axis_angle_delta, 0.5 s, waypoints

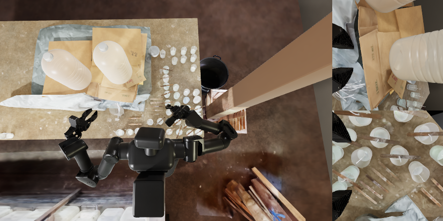R 277 -125 202, 17 30 -94, 68 66 33, 81. L 268 441 318, 76 -30 -58, -37 -93 -2, 33. Camera 75 -84 1465, 17 0 -99, -2 -100 0

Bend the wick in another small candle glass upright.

right position: -0.5 -0.9 2.9; rotation: 0.05 -1.00 0.03 0.4; gripper: 9.0
left position: 0.0 0.0 0.0; rotation: 0.96 -0.21 -0.20 0.2; gripper: 3.2
